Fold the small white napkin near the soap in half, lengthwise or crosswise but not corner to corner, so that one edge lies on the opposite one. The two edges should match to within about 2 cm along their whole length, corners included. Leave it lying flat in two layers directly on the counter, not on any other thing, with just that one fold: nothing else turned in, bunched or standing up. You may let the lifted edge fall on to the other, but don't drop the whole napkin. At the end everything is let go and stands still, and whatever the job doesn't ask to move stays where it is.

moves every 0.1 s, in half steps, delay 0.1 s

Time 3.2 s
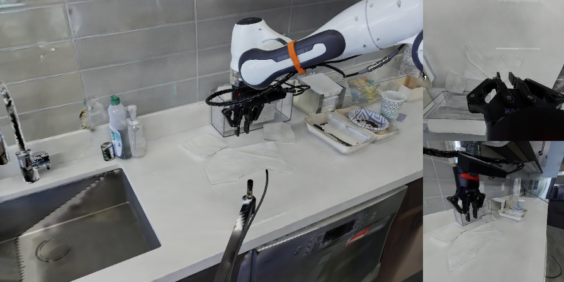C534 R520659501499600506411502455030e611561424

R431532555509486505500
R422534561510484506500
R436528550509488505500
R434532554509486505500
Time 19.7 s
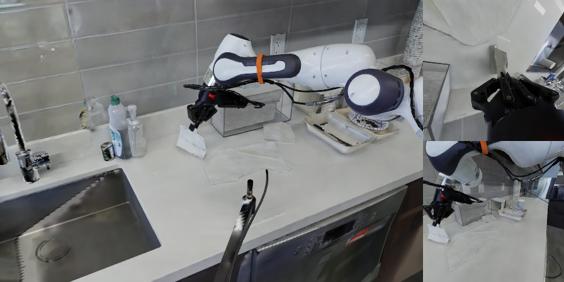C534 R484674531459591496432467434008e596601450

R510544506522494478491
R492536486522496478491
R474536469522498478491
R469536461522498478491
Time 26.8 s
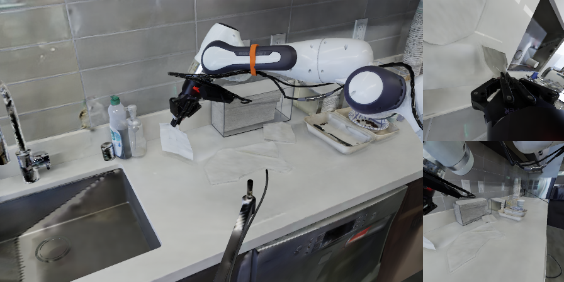C534 R468658514453587487437457435008e593597446

hold
hold
hold
hold
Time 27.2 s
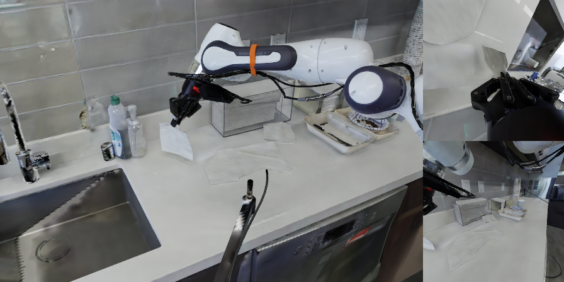C534 R468658514453587487437457435008e593597446

hold
hold
hold
hold
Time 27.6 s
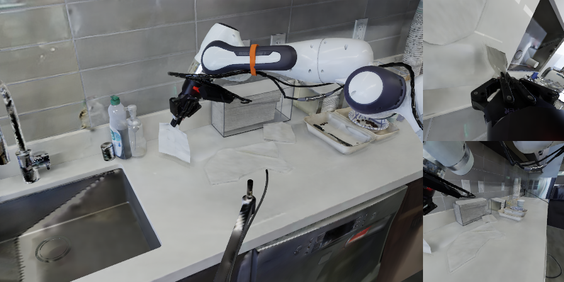C534 R468658514453587487437457435008e593597446

hold
hold
hold
hold
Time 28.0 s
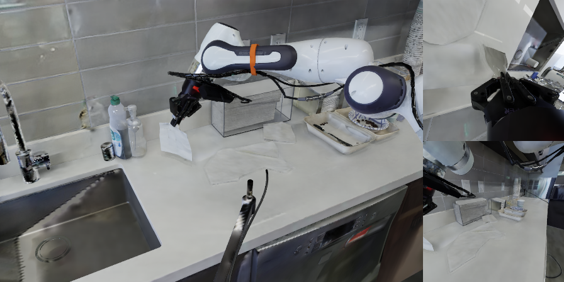C534 R468658514453587488437457436008e593597446

hold
hold
hold
hold
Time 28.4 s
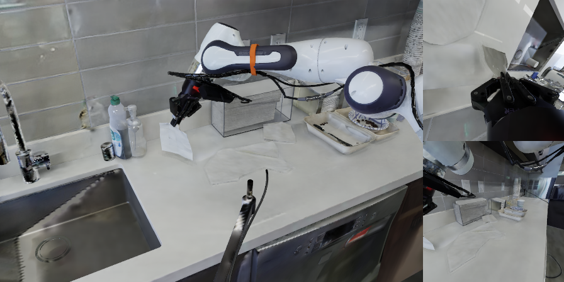C534 R468658514453587488437457436008e593597446

hold
hold
hold
hold
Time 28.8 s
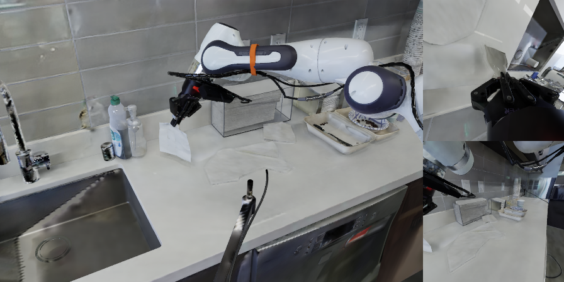C534 R468658514453587488437457436008e593597446

hold
hold
hold
hold
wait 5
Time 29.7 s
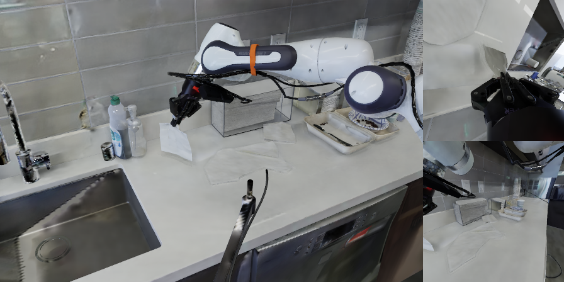C534 R469658514453587488437457436008e594597446

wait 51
R509514512496498502492
R521530524491498507492
R535540539491496507492
R544546551494496506492
R547548558498496503492
R546548557
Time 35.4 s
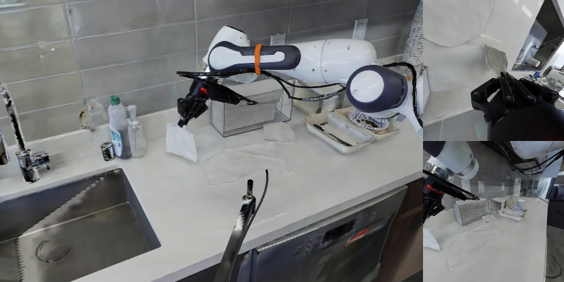C534 R476663521452586486437454437008e596598449

R541552552506494497492
R538556550512494491492
R532560544518494485492
R527562541520496482492
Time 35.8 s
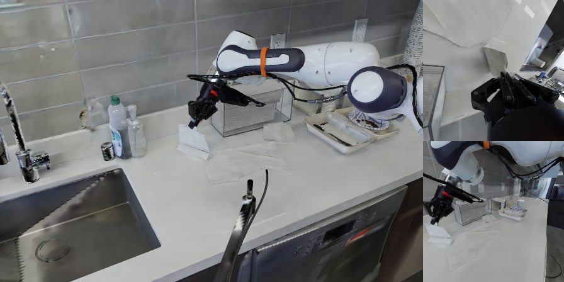C534 R485671528455589488435459436008e598600451

R514560531523496481492
R503558523526496480492
R483556502527496478492
R469548486527498478492
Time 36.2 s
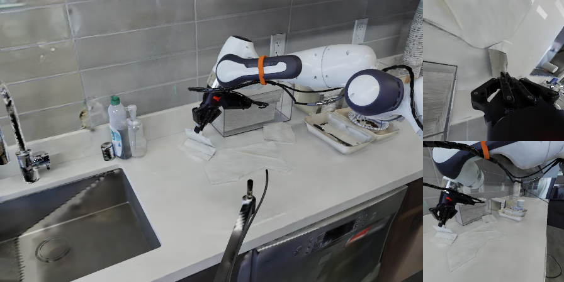C534 R486677530462592495434469431008e596601450

R458544473527500478492
R455540467525500477492
R469528477520500482492
R475524483518500485492
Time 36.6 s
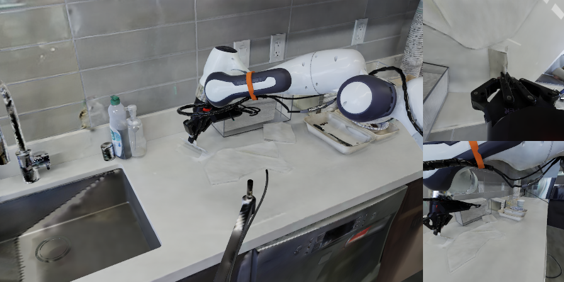C534 R479683524471596504433482428008e591602446

R482524492517502487492
R483526493516502489492
R485522494513500489492
R483520493512500491492
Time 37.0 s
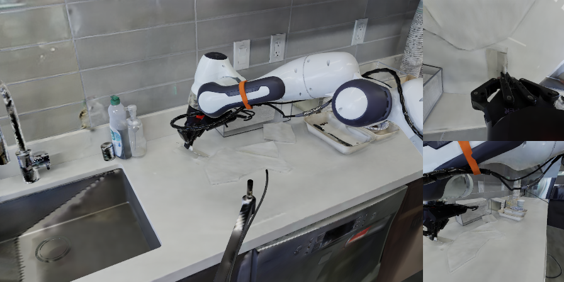C534 R478686522474596507432487428008e588602444

R484518495512500491492
R483518497511500493492
R483520497511500493492
R481522496510500494492
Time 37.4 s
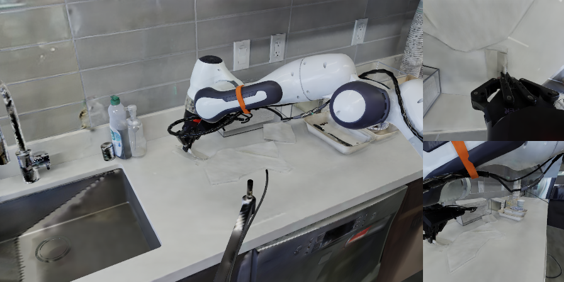C534 R477687520477597509431491428008e586602443

R480524495510500494492
R482520499510500494492
R485518503509500496492
R485514505508500498492
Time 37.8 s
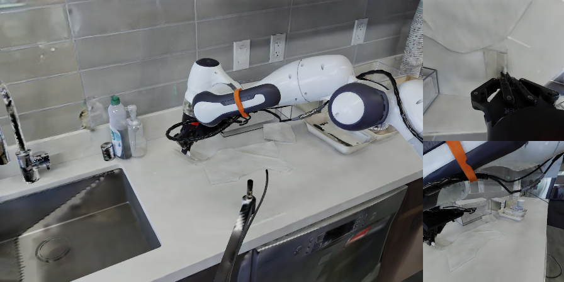C534 R476689519478597511431493428008e585602442

R486514508508500498492
R487512506508500498492
R487512506508500498492
R486512504505500499492
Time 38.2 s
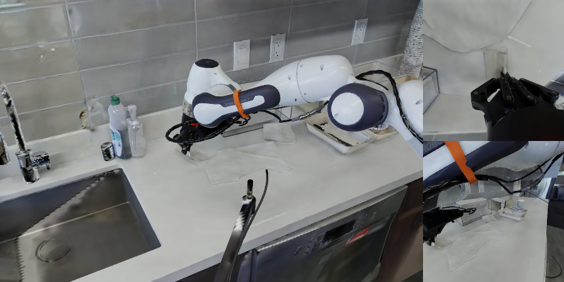C534 R476689519479597512431494428008e585603442

R488508505
R491504507
R495498509
R498498508
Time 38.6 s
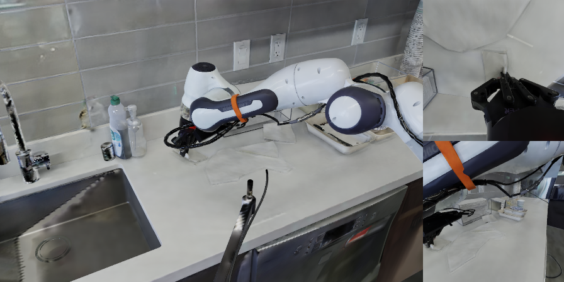C534 R474691519479597514431496428008e584604442

R500498504
hold
hold
R501500494
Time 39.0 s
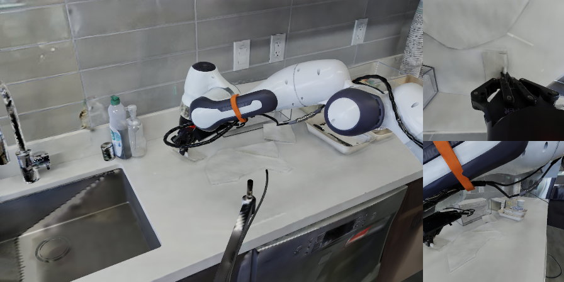C534 R474690520479597514431495428008e584605442

R503500495
R503500495
R504500498
R504500498
R504500498
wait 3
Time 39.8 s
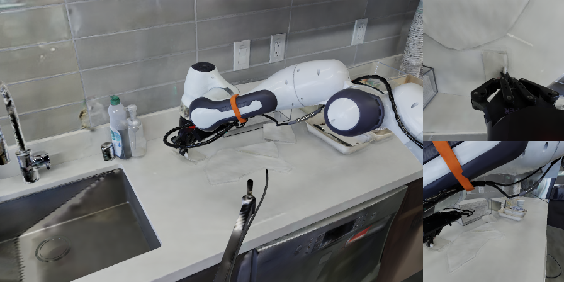C534 R474691520479597514431496428008e584605442

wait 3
R501498498500498500522
R501498498500498500522
R501498498500498500521
R501498498500500500512
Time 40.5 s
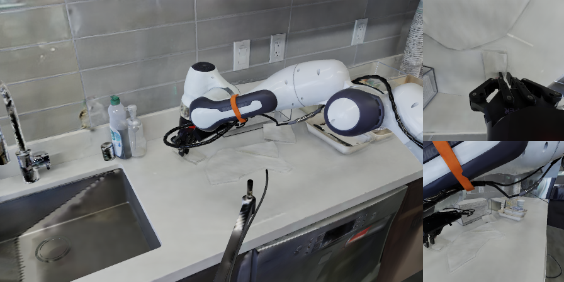C534 R474691520479597514431496428026e584605442

hold
hold
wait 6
R501480498
R501460498
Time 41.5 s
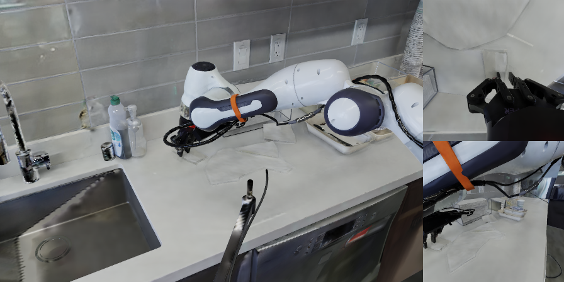C534 R474690520479597514431496428030e584604441

R503434495500500500540
R508414491498500499540
R515408483498500499540
R519410479498500499540
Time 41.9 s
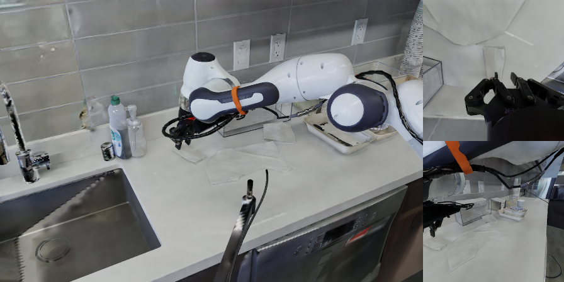C534 R474679520479597516431497427050e585600440

R519442479496500500538
R517474482496500500529
R514498485493502500521
R509510489495502501512
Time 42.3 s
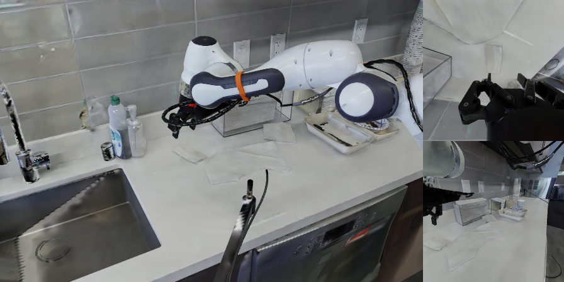C534 R476670519480597516432498427084e586594439

R506512490
R504508493
R500502496
hold
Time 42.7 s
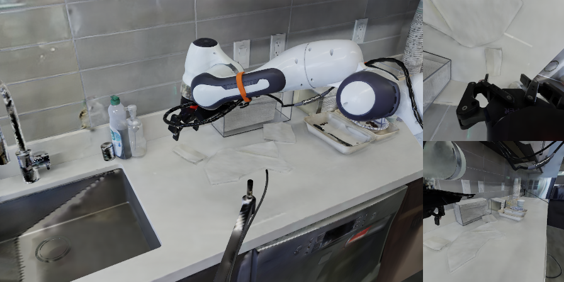C534 R477672517480597514431497427088e587593439

R497496501
R497498501
R497500501
hold
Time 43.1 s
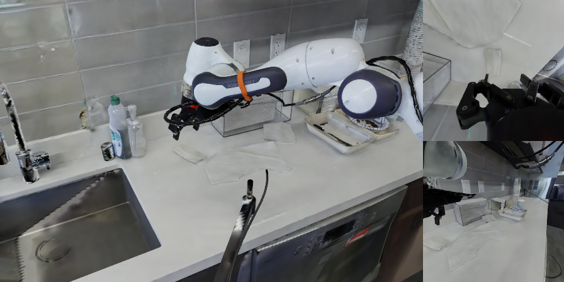C534 R477671517479597514431496427088e588593439

hold
hold
hold
hold
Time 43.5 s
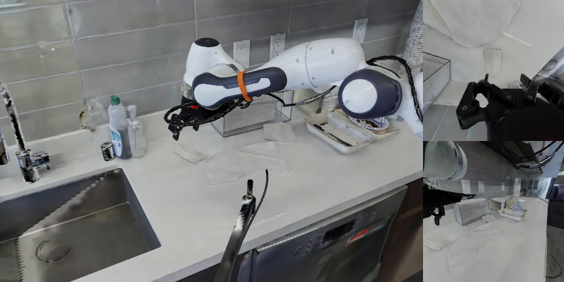C534 R476672517479597514431496428088e588592439

hold
hold
hold
hold
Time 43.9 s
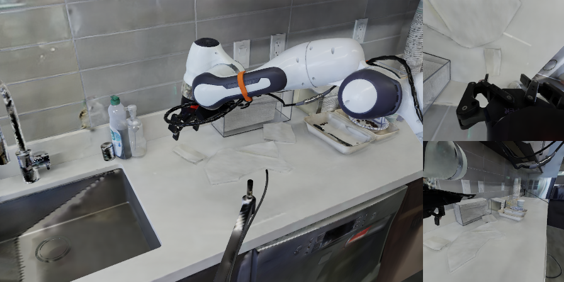C534 R476672517479597514431496428088e588592439

hold
hold
hold
hold
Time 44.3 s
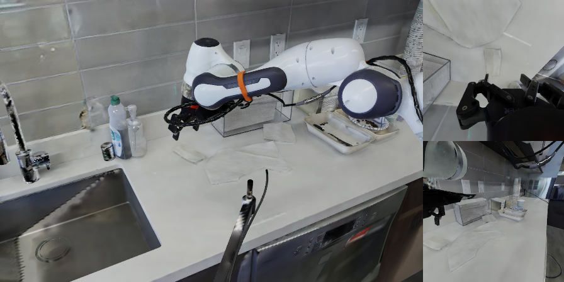C534 R476672517479597514431496428088e588592439

hold
hold
hold
hold
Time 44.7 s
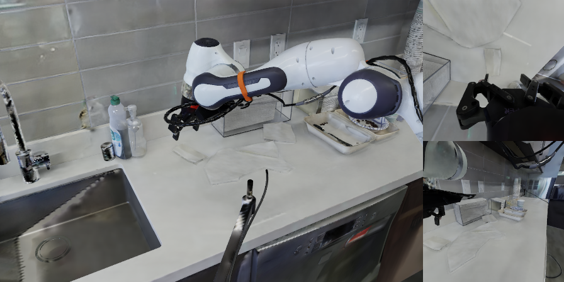C534 R476672517479597514431496428088e588592439

done
